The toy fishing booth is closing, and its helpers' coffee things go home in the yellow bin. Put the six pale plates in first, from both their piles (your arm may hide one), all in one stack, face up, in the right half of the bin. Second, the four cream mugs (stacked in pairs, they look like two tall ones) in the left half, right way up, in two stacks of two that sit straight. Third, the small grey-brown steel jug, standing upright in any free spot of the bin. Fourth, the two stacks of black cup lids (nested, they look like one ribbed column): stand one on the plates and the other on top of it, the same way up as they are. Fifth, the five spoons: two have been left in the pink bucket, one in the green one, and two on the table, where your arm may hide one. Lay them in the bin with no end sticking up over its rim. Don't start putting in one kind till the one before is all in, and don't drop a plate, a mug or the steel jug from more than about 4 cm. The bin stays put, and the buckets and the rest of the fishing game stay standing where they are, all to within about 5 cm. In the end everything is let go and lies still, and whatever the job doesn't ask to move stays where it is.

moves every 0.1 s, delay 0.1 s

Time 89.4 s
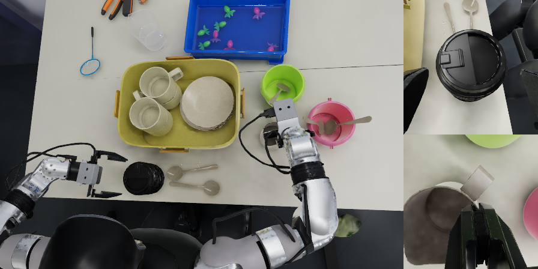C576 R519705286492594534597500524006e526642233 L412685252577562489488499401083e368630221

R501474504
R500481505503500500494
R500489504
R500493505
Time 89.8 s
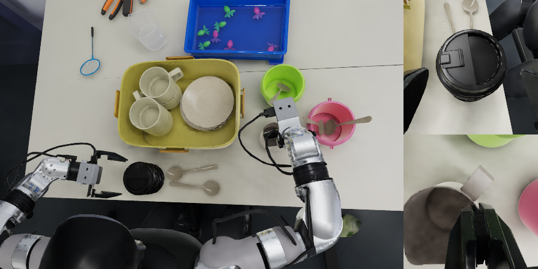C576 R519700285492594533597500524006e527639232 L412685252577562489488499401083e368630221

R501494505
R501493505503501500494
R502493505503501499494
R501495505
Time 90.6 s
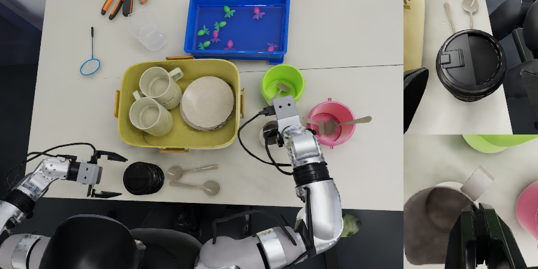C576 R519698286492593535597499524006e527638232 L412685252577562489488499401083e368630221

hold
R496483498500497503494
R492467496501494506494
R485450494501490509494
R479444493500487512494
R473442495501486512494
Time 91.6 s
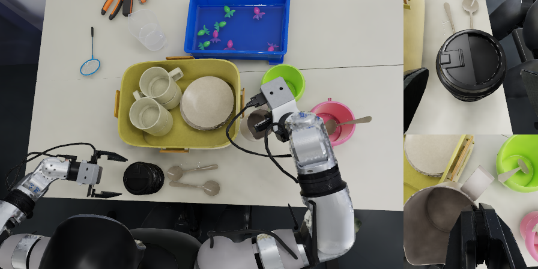C576 R505665288465586538587514548006e527625232 L412685252577562489488499401083e368630221

R480493507502493501494
R478497507502492499494
R471500509502490498494
R462498512504488499494
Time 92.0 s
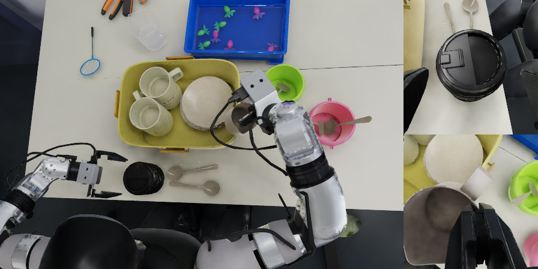C576 R496661292460584537580513558006e525626237 L412685252577562489488499401083e368630221

R475500508502492498494
R475504506501492497494e490497513
R469506507502490496494e487497516
R460510506501488497494
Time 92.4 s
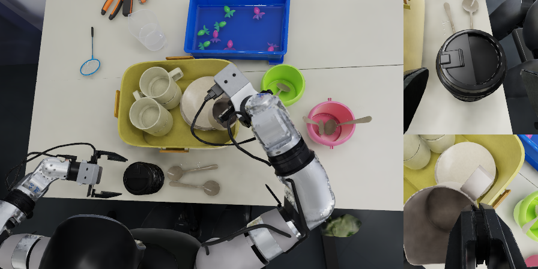C576 R485661295458583536573508568006e520627244 L412685252577562489488499401083e368630221

R471509504500491498494
R474511503501492497494
R471514503501491495494
R463517503501489495494
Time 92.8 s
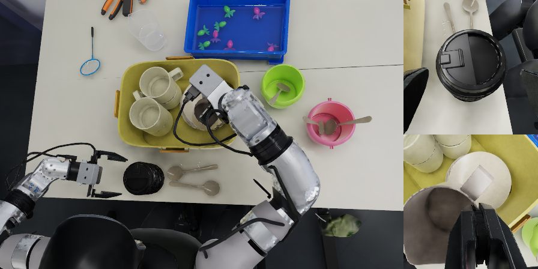C576 R473664296455584531564506577006e515627249 L412685252577562489488499401083e368630221

R475512503501493496494
R480518502501495495494
R478524499500495494494
R472530497499493494494e479508512
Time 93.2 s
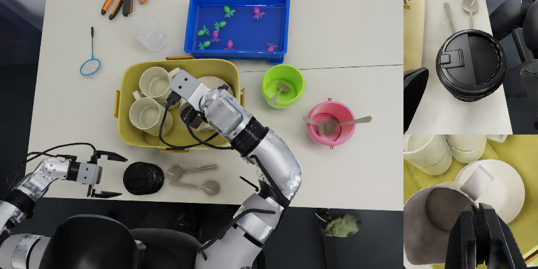C576 R463670297457586527556502583006e509630254 L412685252577562489488499401083e368630221

R483523498499496495494e486504508
R485525497499497495494
R479528495499496495494
R475533494498495494494
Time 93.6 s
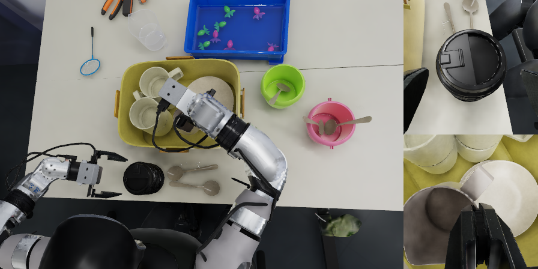C576 R456679296461589524552500585006e503633257 L412685252577562489488499401083e368630221

R480535495498497493494
R483535496499498493494
R486531496499498494494
R487527496499497494494
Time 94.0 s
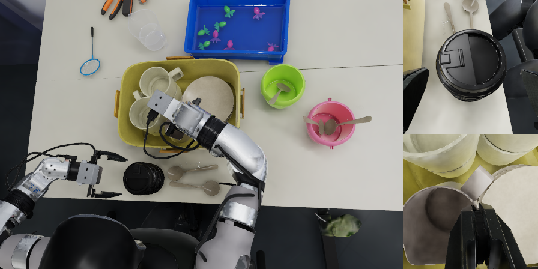C576 R448691293465592519548500588006e495639259 L412685252577562489488499401083e368630221

R494522499500498496494
R497519500
R500518501
R498517500
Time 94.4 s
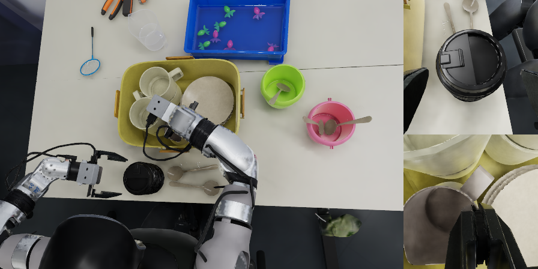C576 R446698293469593518548499588006e490642259 L412685252577562489488499401083e368630221

R498516499
R498514499
R498509499
R497505498
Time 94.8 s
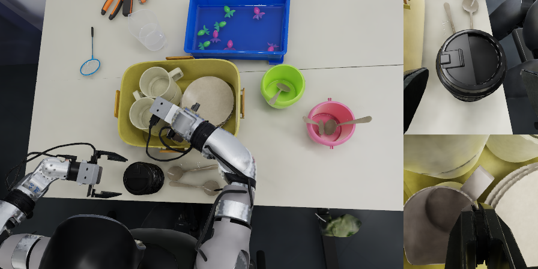C576 R446703293469593519548499588006e489644259 L412685252577562489488499401083e368630221

R497503498
R497502497
R498502497500498499514
R498502497500498499512
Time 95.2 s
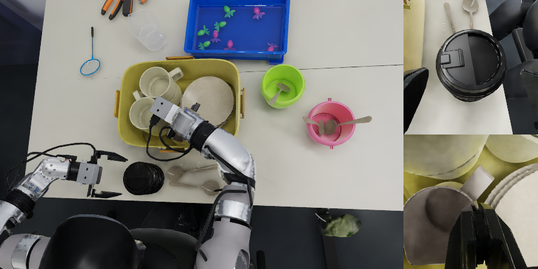C576 R446704294468593519548498588008e489645259 L412685252577562489488499401083e368630221

R498501498500498499508
R499501498
hold
hold
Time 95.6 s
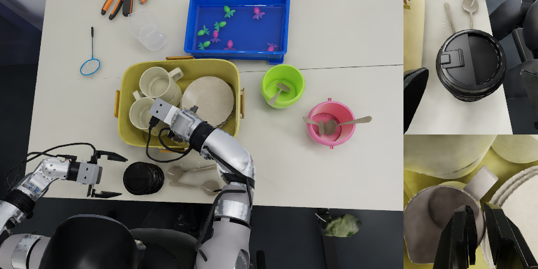C576 R446704293469593518546498589017e489645259 L412685252577562489488499401083e368630221

hold
hold
R500495500
R500490500
R500484500
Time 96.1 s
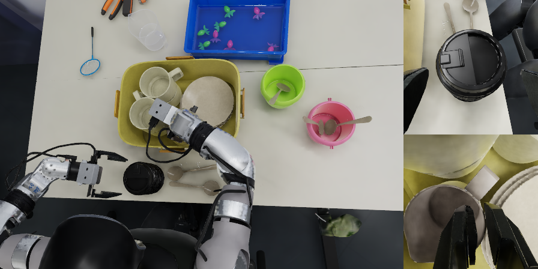C576 R446704293469593518546498589017e489644259 L412685252577562489488499401083e368630221

R499482500
R498481499
R498481499
R499487500
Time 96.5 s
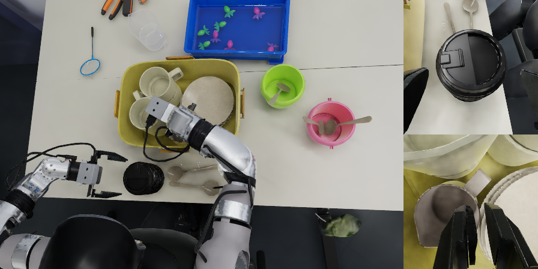C576 R446698293470594519546497589017e490642259 L412685252577562489488499401083e368630221

R499493500
R499497500
R499497500
R499497500
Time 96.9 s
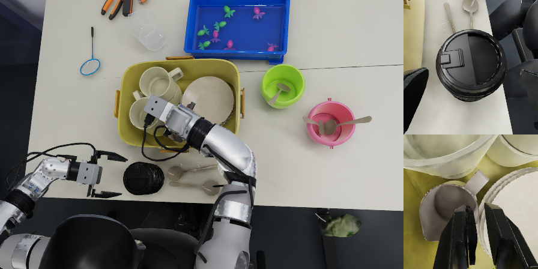C576 R446696293470594518546497589017e490640260 L412685252577562489488499401083e368630221

R499498501
hold
hold
hold
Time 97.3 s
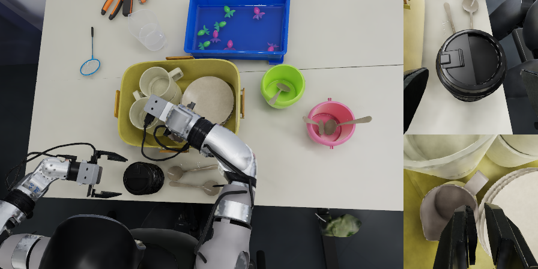C576 R446696293470593518546497589017e490640260 L412685252577562489488499401083e368630221

hold
R501485496501498502500 L503507500
R503471492503495503500 L506514500501500501500
R502471489502494503500 L506516499
R501472483502493504500 L504513499
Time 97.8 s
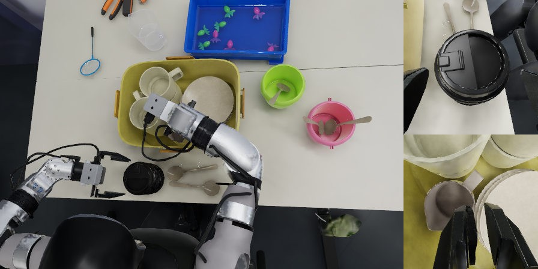C576 R447689292467592520544497590017e494638260 L414688252578562490488499401083e368632221

R504470479501492506500 L504511499
R505465476502490507500 L504510499
R502475480501492505500 L503508500
R501480474500491505500 L505505500
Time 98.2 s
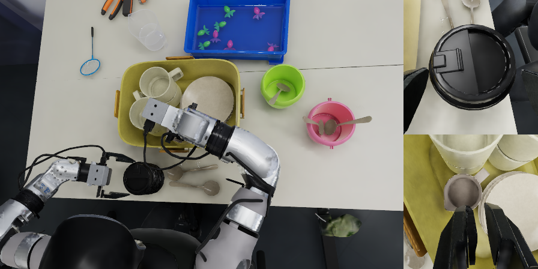C576 R449679287459589519537497593017e502634258 L416691251577563490488499401083e368635221

R502483467500490506500e522491489 L508503500
R504483461500488507500e527491485 L511501498
R501490469499491505500 L509501498
R498497467499491505500 L507501498
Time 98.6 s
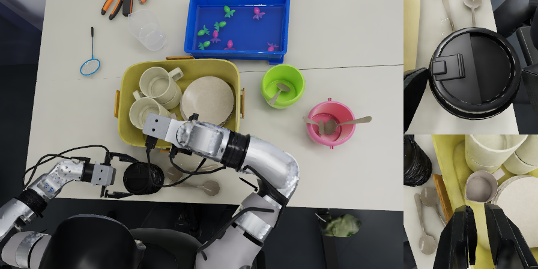C576 R451672277451586515526497596017e509631254 L418692251577563490488499401083e368636221

R500501467499492505500 L507501499
R501502465499491505500 L507501499
R500501470499492504500 L507500499
R499501477499494503500 L505500499
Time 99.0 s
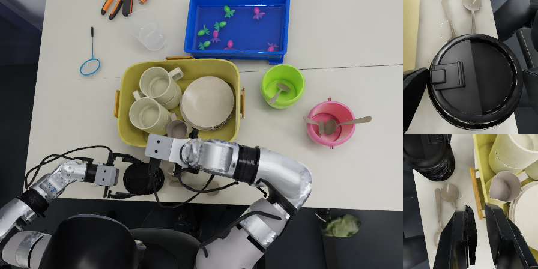C576 R451671266446583510516499599017e514631250 L420692251577563490488499401083e368637222

R500502487499497502500 L504500499
R500502494 L502501499
R500502498 L502500499
R501502499
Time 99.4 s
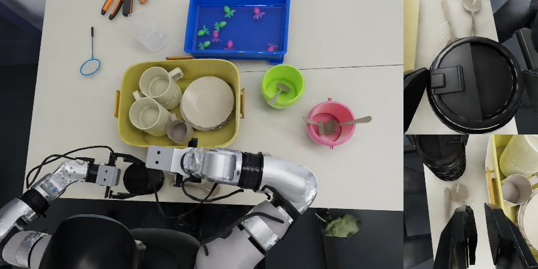C576 R451671262443582508512499599017e516632249 L420692251577563490488499401083e368637222

R501503499 L502500499500501500477
R501503499 L501501500500501500477
R500502500 L500501499500501500482
L500500499500500500483
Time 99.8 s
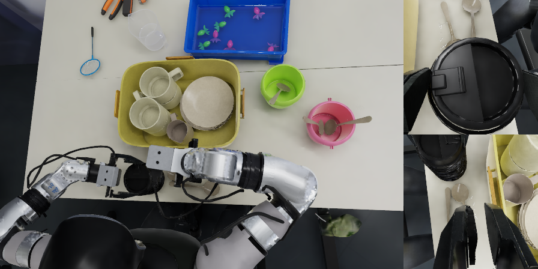C576 R451671261443582507512500599017e516632249 L421692251577563490487499401078e368637222

L499500500500500501483
hold
hold
hold
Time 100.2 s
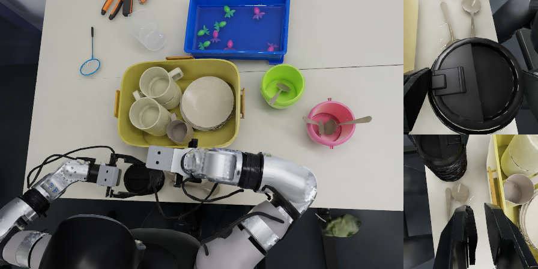C576 R451671261443582507512500599017e516632249 L421692251577563490487499401078e368637222

hold
L500496500
L500492500
L501489500
L503487501
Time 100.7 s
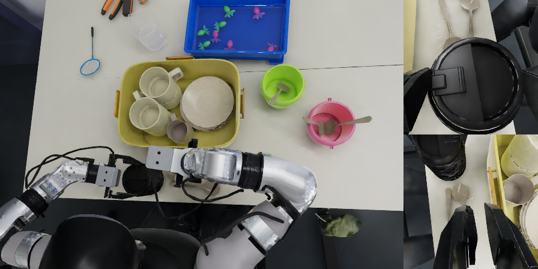C576 R451671261443582507512500599017e516632249 L420692250575565489487499401078e368635222

L503488502
L503489502
L502489502
L502489502
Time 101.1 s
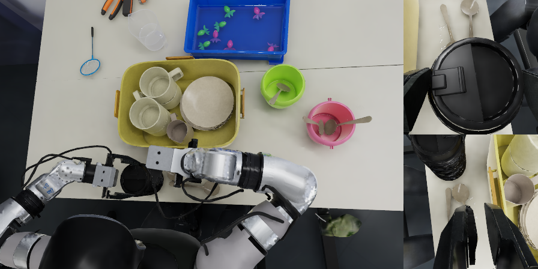C576 R451671261443582507512500599017e516632249 L420688250575565489487499401078e368632222

L502491502
L503494502
L502496502
L502497502
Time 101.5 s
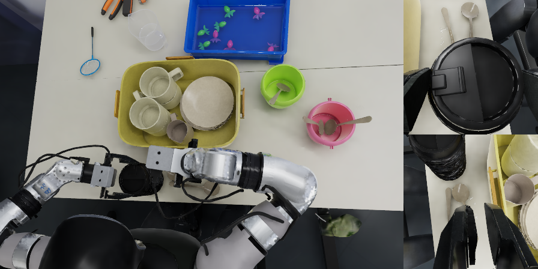C576 R451671261443582507512500599017e516632249 L420686251576565490487499401078e368631221

L502498502
L502497502
L501498501
hold
hold
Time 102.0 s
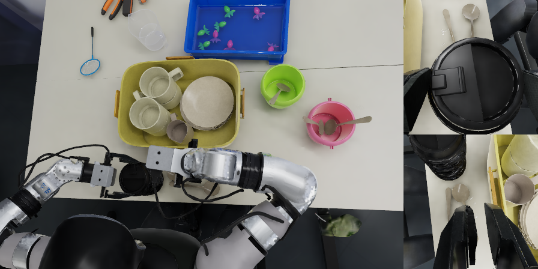C576 R451671261443582507512500599017e516632249 L421686251576564490488499401078e368631222

hold
L504486502497502498490
L509472505493503497490
L509470506493503497490
L509469506492502497490
